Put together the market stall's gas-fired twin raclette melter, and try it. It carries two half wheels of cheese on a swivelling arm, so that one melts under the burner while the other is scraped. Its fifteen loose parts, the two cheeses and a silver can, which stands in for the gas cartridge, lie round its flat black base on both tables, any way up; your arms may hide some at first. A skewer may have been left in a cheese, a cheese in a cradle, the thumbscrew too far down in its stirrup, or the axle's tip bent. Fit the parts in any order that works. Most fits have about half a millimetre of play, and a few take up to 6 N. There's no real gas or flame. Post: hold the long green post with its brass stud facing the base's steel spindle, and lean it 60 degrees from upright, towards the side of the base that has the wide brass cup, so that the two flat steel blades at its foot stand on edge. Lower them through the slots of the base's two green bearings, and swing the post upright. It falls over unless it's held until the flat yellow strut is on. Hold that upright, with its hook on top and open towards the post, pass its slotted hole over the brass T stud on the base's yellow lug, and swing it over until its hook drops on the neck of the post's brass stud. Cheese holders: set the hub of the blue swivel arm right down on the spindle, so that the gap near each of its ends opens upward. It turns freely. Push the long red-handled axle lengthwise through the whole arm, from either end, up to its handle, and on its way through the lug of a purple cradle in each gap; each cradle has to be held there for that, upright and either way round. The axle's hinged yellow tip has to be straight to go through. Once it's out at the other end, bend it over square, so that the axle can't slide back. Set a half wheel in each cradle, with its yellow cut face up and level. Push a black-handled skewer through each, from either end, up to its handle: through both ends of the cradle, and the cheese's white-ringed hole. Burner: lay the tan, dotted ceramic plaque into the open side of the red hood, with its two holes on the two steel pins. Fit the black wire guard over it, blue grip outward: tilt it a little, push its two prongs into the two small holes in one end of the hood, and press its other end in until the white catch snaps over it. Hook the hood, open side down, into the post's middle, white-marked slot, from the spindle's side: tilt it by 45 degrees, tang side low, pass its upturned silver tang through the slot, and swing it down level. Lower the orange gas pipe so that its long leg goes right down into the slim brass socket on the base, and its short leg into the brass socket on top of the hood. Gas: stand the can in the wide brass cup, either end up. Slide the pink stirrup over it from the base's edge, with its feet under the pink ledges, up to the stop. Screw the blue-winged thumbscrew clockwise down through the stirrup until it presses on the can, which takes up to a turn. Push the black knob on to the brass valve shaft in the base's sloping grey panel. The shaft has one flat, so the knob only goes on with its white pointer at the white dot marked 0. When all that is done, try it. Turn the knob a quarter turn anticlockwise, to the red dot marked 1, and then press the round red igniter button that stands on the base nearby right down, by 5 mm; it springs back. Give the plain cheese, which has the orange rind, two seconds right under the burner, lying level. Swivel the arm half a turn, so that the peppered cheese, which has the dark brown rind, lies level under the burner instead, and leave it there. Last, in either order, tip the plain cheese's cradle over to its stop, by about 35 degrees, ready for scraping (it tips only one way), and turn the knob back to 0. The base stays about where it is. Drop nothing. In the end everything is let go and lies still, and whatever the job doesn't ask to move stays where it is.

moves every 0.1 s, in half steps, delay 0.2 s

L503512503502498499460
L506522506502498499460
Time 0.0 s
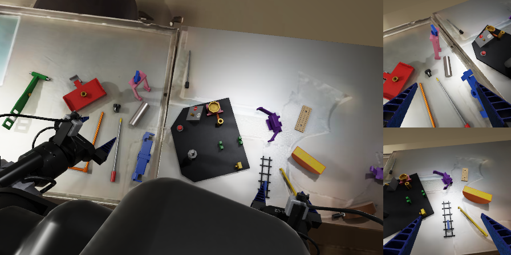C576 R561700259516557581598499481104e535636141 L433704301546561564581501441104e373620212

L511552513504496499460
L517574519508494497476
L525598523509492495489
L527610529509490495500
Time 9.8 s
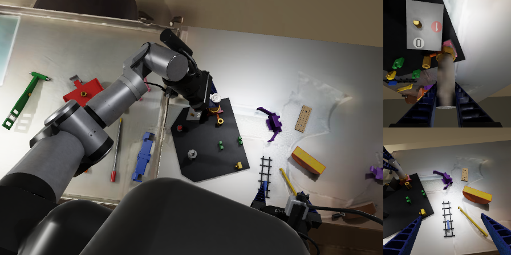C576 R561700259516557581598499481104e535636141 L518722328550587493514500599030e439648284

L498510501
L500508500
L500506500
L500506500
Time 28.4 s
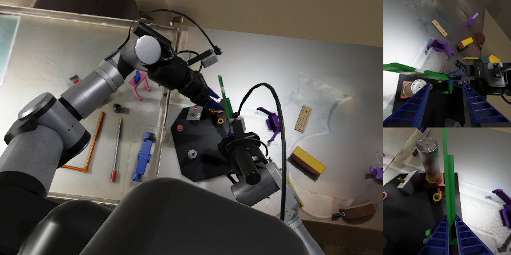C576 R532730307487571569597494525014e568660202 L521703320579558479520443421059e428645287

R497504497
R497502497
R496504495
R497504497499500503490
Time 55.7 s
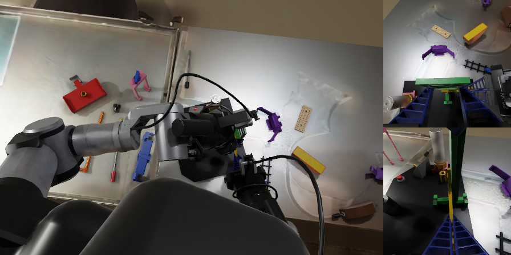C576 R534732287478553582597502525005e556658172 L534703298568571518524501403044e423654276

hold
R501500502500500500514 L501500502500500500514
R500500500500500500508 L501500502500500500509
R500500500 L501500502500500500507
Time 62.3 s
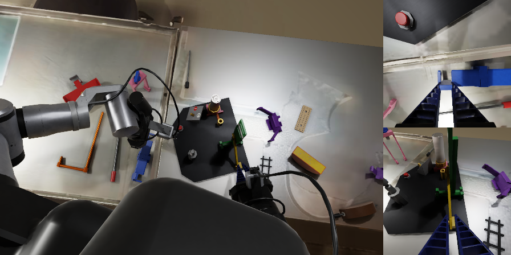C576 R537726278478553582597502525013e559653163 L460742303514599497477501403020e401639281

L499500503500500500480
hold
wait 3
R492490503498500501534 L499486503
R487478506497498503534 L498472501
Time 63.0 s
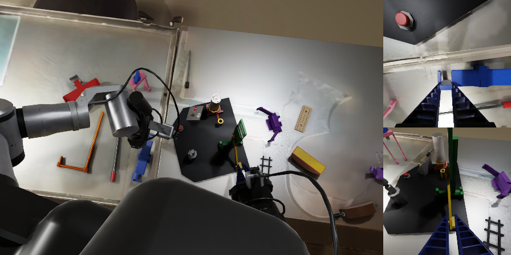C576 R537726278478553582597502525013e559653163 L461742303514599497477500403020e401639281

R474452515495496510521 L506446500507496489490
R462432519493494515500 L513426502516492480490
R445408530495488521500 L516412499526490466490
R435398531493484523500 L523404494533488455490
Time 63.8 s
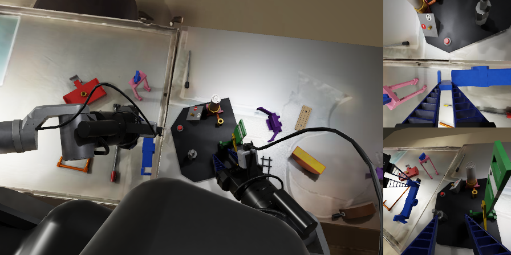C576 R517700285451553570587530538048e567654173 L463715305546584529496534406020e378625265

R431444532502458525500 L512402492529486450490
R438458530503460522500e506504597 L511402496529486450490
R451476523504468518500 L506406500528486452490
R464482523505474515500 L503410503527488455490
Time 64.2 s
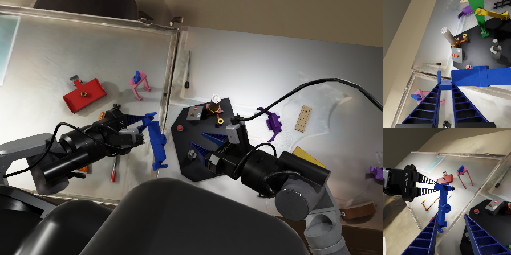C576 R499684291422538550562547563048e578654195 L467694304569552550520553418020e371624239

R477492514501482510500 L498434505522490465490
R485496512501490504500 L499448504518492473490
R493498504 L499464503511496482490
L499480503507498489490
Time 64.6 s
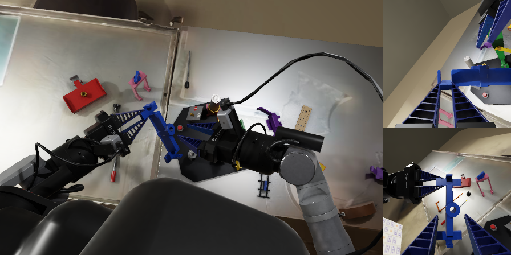C576 R491681294411529536546550573048e575655207 L469677304576519562543557430020e378632214

L499490503502498495490
L499496503
hold
L500496500
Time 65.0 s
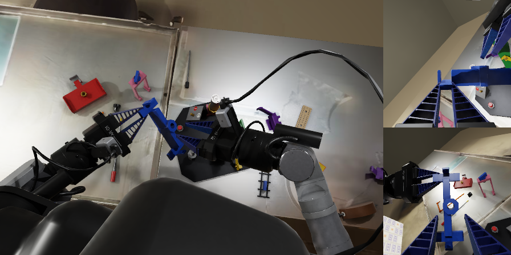C576 R491680294411528535545550574048e575655208 L469673304576511564548557433020e382634210

L500496500
L501496502
L501494502
L501494502
L503496501
L502496499
L502496499
L502496499
L502496499
L502496499
L503496501
L503496501
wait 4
R491504503
R481508507
R472510510498500501500
R470512510
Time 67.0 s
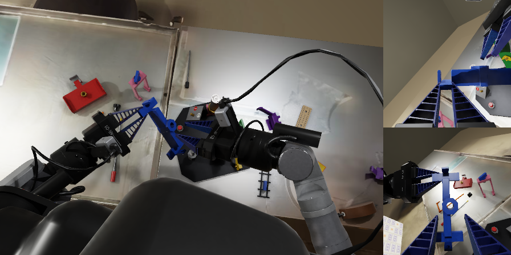C576 R490681295411528535545550574048e574655209 L469673304576511564548557433020e381634210

R470512510
R471512508
R475508507
R481506507
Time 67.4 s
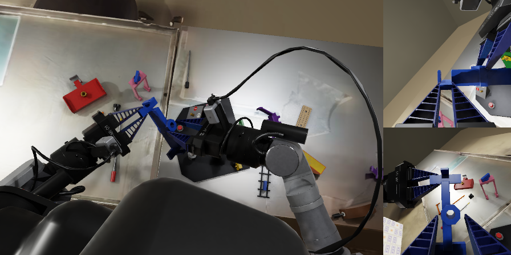C576 R484683297411528535545550574048e570657212 L469673304576511564548557433020e381634210

R491504503
hold
hold
hold
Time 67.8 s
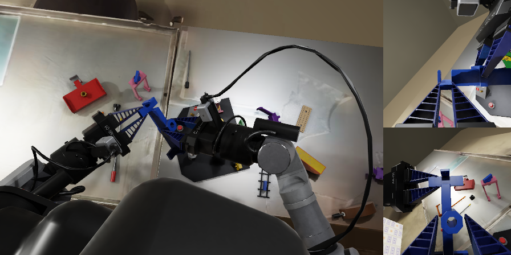C576 R481684298411528535545551574048e568657214 L469673304576511564548557433020e381634210

R500502500498500501460
R500500500498500501460
R498500501500500500467
R500500500500500500468
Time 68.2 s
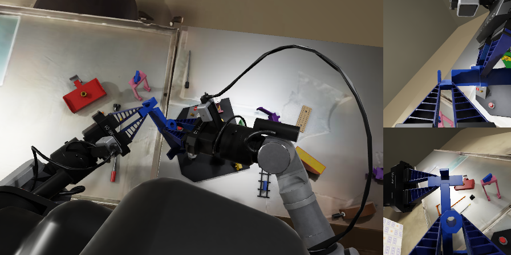C576 R481684298411528535545551574033e568657214 L469673305576511564548557433020e381634210

R500500500500500500468
R500500500500500500468
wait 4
L500500500501500502514
L500500500501500502514
L499500498500500500511
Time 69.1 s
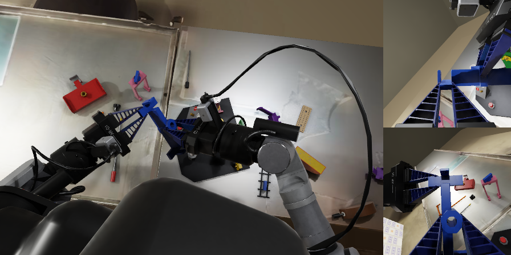C576 R481684298411528534545551573032e568657214 L469673305576511564548556433021e381634210

L497504499
L497504499
L498504501
L496504501
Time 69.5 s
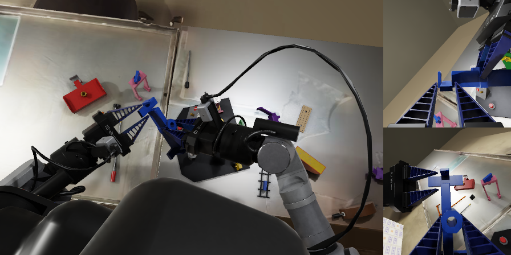C576 R481684298411528534545551573032e568657214 L470672304576510564548557433033e381633210

L487504492
L478502484
L464502474
L457498468
R505506496502492493490 L464500474
R510514492506486485490 L475502483
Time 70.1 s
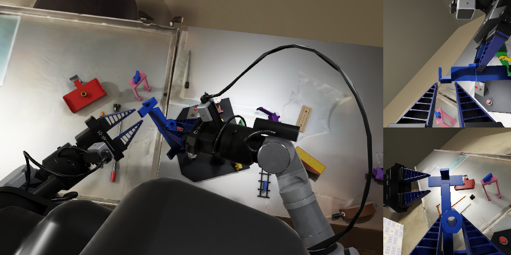C576 R481684298411528534545551573032e569657214 L465671300577510564548556433033e381630206

R521528487512476473490 L479506501494498500500
R528540478514466461490 L477510514487498500500
R533542478517464456490 L461514535475496500500
R533544478518464454490 L448514552463492498500
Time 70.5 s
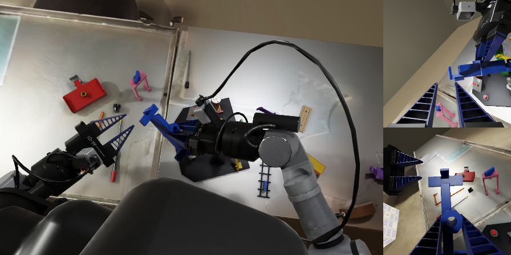C576 R484689295412541524540540582032e572654219 L460671298576512564549554431033e379624205

R534544476517464452490 L438512559453490499500
R533542474518466449490 L432514561447490499500
R531542474517470452490 L430516556448486501500
R528540476516472454490 L425522551445482506500
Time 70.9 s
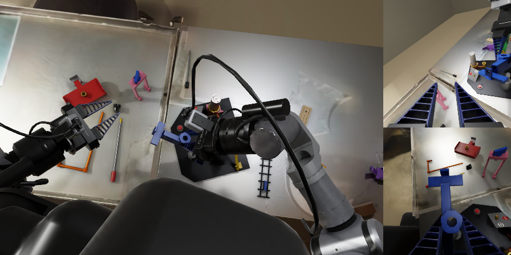C576 R492699290427568509527516595032e575647228 L449674309573529562555528421033e370612219

R520542485512480468490 L428524537446480510500
R509542489507488485490 L432526530450478513500
R504536492502496493490 L436534511453472516500
R499528496 L440540497456468519500
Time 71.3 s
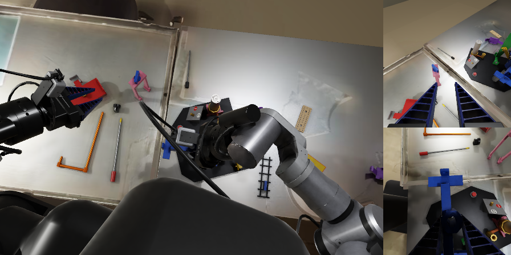C576 R498708287448585507513500599032e576644233 L436677318564555553565497424033e366590241

R498514501 L455552469463464521500
R500504500 L468564450470464523500
L486556448482472515500
Re496508495 L499546454494480508500
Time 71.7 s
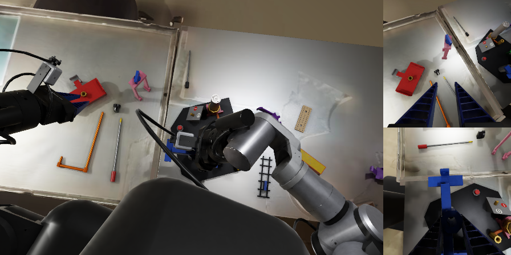C576 R498713286449586506512500599032e574645233 L425687315541578547584488447033e370579251

Re496508495 L501544455498482507500
L503546454496482508500
L508566436501478508500
L512586418507474508500
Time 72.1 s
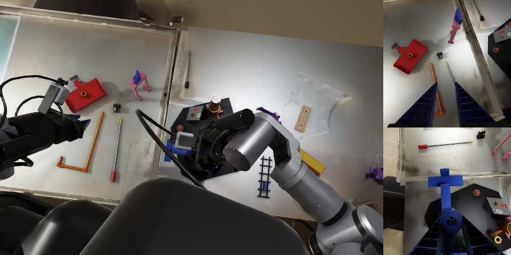C576 R498713286449586506512500599032e574646232 L423696306528583548591492460033e367587248

L524596405507474502500
L523596407509478501500e552628357
L509602410510480503500e576596358
L510604406510480503500
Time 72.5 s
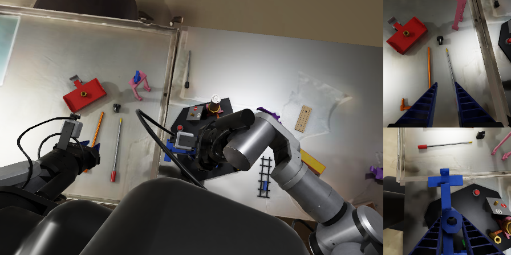C576 R498713286449586506512500599032e574646232 L426714290514581557597499478033e370617224

L507598411507484502500
L505592416506488500500
L501574434506490500500
L497562442503492501500
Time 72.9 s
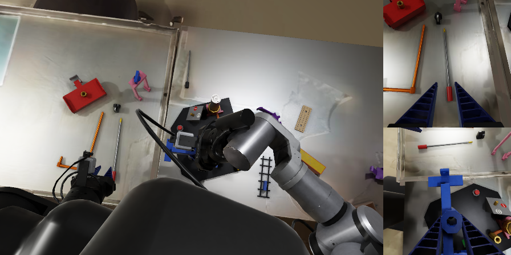C576 R498713286449586506512500599032e574646232 L430732274507574567599500489033e389633198

L493542462501494502500
L491532469
L493516486
L495508491
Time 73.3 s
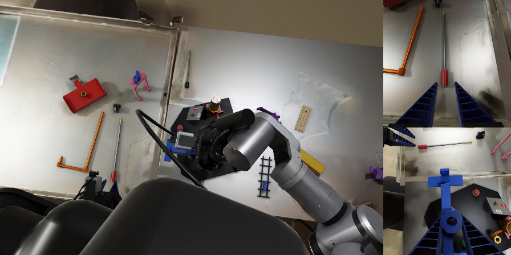C576 R498713286449586506512500599032e574646232 L431742265504572570600500494033e403636188

L496504495
L494504496
L494504496
L496504495
L496504495
L494504496
L494504496
L496504495
L496504495
L496504495
L494504496
L494504496
L496504495
L496504495
L496504495
L496504495
L496504495
L497502497
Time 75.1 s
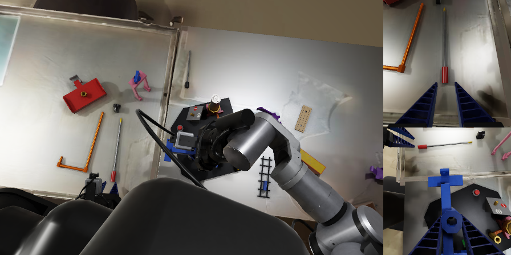C576 R498713286449586506512500599032e574646232 L431743264504572569600500494033e404637187

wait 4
R502502499
hold
R502506499
R502510499
R500510500
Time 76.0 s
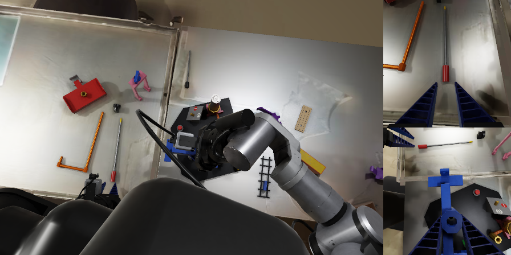C576 R498713286449586506512500599032e574646232 L431744264504572569600501494033e404637187

R499508498
R499506498
R499510498
R499512498
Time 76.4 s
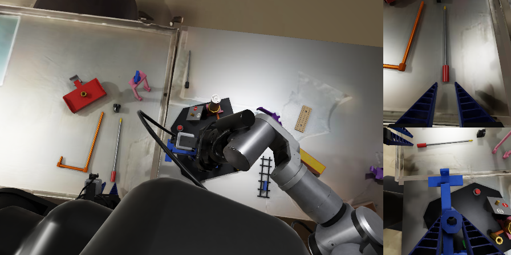C576 R498715286449586506512500599032e574646232 L431744264504572569600501494033e404637187

R499512498
R500512500
R500512500
R500512500
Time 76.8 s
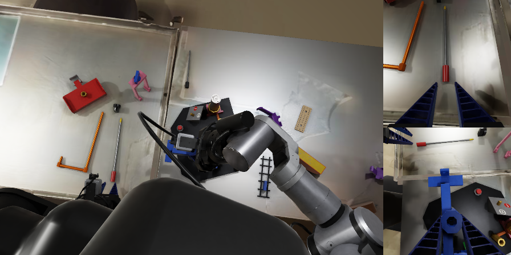C576 R498717286449586506512500599032e573647231 L431744264504572569600501494033e404637187

R500510500
R500510500
R500510500
R500512500
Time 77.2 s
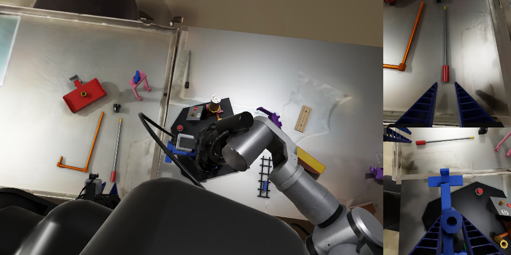C576 R498719286449586506512500599032e572647231 L431744264504572569600501494033e404637187

R500510500
R502510499
R500510500
R500512500
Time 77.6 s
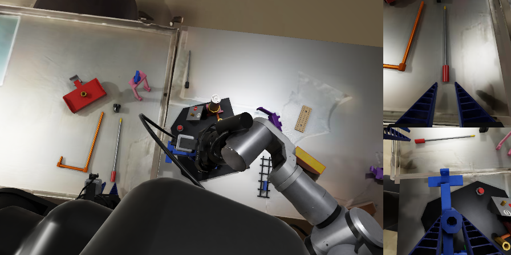C576 R498721286449586506512500599032e572648231 L431744264504572569600501494033e404637187

R500508500
R500508500
R500512500
R500514500
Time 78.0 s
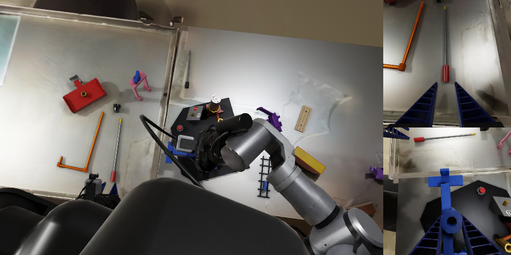C576 R498723286449586506512500599032e571649231 L431744264504572569600501494033e404637187

R500508500
R500508500
R500510500
R500508500
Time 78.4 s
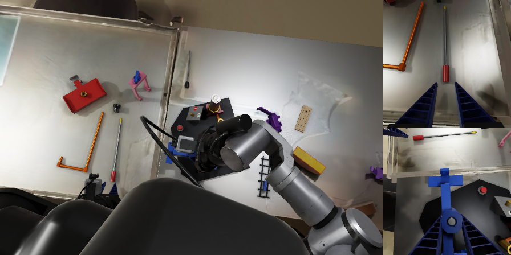C576 R498725286449586506512500599032e571649230 L431744264504572569600501494033e404637187

R500506500
R500506500
R500504500
R500500500
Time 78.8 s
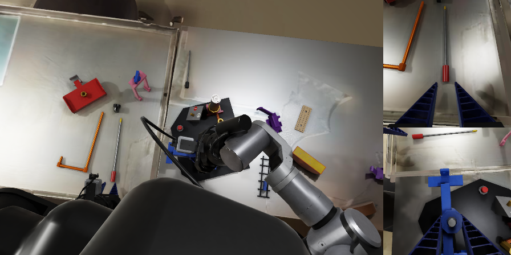C576 R498726286449586506512500599032e570649230 L431744264504572569600501494033e404637187

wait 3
R500500500500500500514
R500500500500500500509
R500500500500500500507
hold
hold
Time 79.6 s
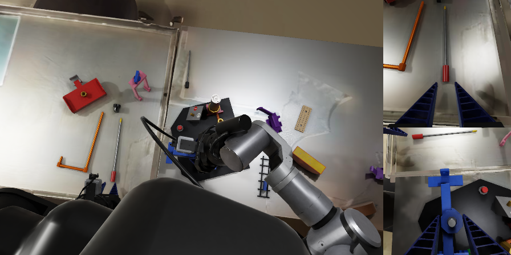C576 R498726286449586506512500599041e571649230 L431744264504572569600501494033e404637187

hold
R506490498 L501500502496500501500
R512480498 L501500504492500501500
R521464499 L504492511491500499500
R527452499 L506492513489500499500
R521462499 L509492514483502500500
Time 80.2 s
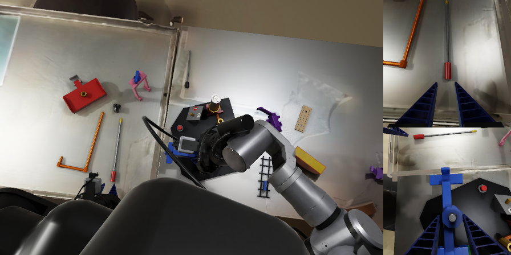C576 R499724285449586506512500599041e572649230 L430745263502575566600501495033e403636188

R511474501 L512490517477502500500
R504488499 L513488519474502498500
R503494501 L517488519474502498500
L513488519475502500500
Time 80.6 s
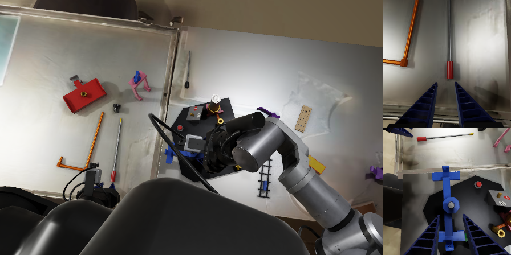C576 R503717285449586506512500599041e577646229 L429744264501586551600502496033e391637199

L515488518474502498500
L510490518474502498500
L507490521475502500500
L507488521466502501500
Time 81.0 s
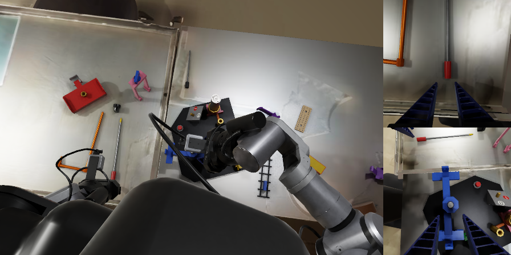C576 R504716285449586506512500599041e577646229 L430744265500595531600501496033e384640216

L508488523458502502500
L501490527473502501500
L499496522485502501500
L498500505492502501500
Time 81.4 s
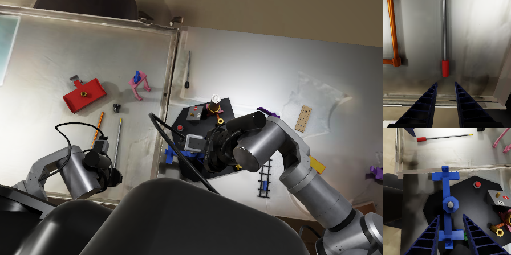C576 R504716285449586506512500599041e577646229 L431742267500600504600500495033e382643233

L499498509
hold
hold
hold
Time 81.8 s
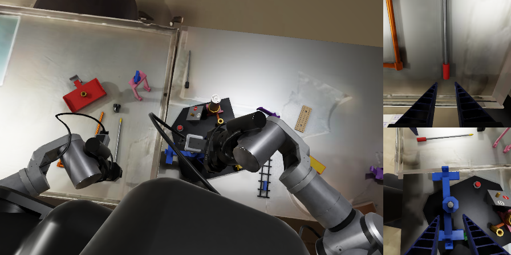C576 R504716285449586506512500599041e577646229 L431742269500600499600500495033e383644238

L501508502
L500518500498500501500
L504526499
L504530499
L501530497498502501500
L501528497
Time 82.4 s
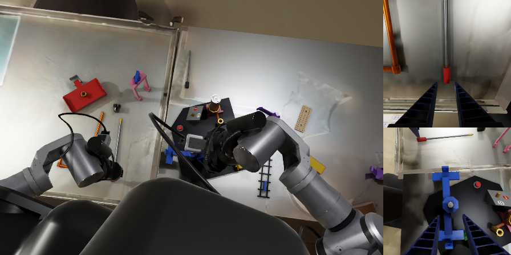C576 R504716285449586506512500599041e577646229 L430745269500600498600500495033e384646238

L504522499
L501518497
L502510499
L502504499
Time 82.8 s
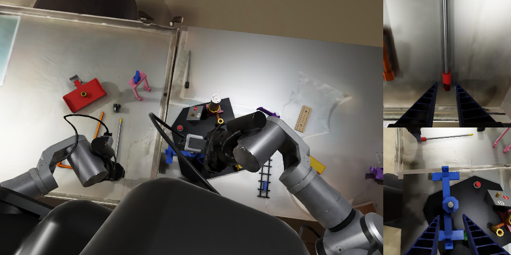C576 R504716285449586506512500599041e577646229 L430750269499600498600501494033e386648239

L504502499
L504500499
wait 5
L502500499502500499467
L502500499500500500467
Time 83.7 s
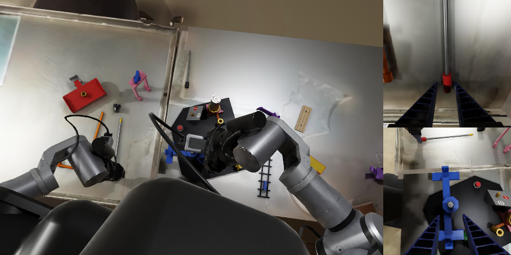C576 R504716285449586506512500599041e577646229 L430751269499600497600501494033e387648239

L504500499500500500482
L504500499500500500487
L501500497500500500487
L501500497499500498487
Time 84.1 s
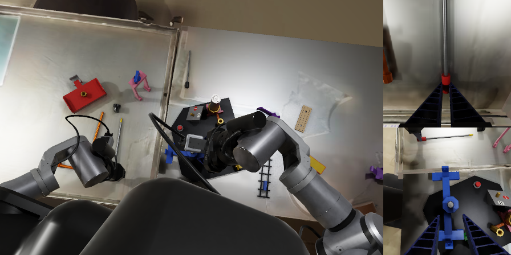C576 R504716285449586506512500599041e577646229 L430751269499600498600501494014e387648238

hold
hold
hold
hold
R506494492497500499480 L500486500
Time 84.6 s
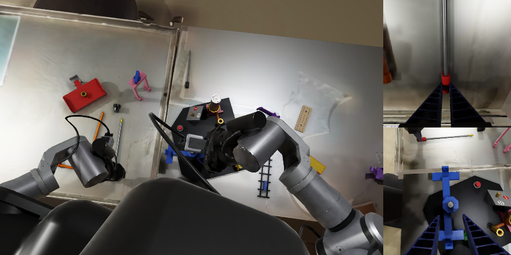C576 R504716285449586506512500599041e577645229 L431751269499600498600501494014e387648238

R513488483494502496480 L500474500
R529472467490504491490 L498464511502510499490
R540456450488506489500 L493460517502522499490
R553438439487508486500 L487464530504540499490
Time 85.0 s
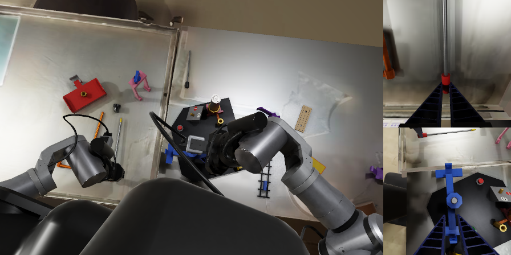C576 R506714282452587504514504599022e579644228 L430748269500600498600500492014e385646239

R563428432483510482500 L486468539503554497490
R566422435485510482500 L487470541503558497490
R570420440487510481500 L487470541503558497490
R574420445492512482500 L488468538503558497490
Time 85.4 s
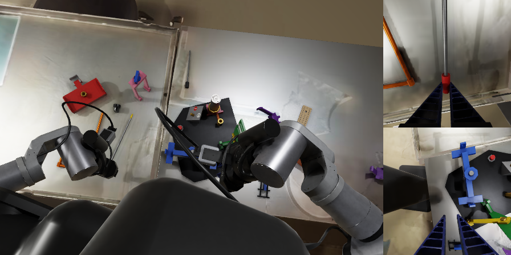C576 R519702267462592495523514596022e588637226 L427741274500600499592499461014e380640246

R580420451495516485500 L486466539504558499490
R587426457500518487500e561408445 L487464536504558499490
R594432466507522489500e562392422 L487464536502558499490
R600452478515526495500 L486464534503558501490
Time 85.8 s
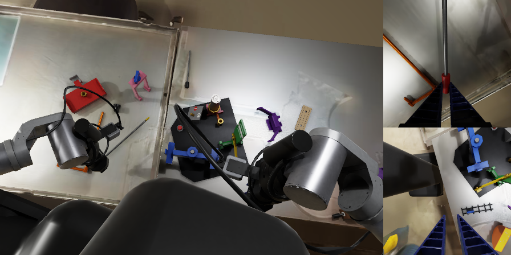C576 R536685255473596492536518592022e598624218 L423734282501600500566499425014e377631255

R605472487522530501500 L487462536503558501490
R585498494518526504500 L490462531502558499490
R559518501516520503500 L488460534503558501490
R550526504515518506500 L490464527501550502490
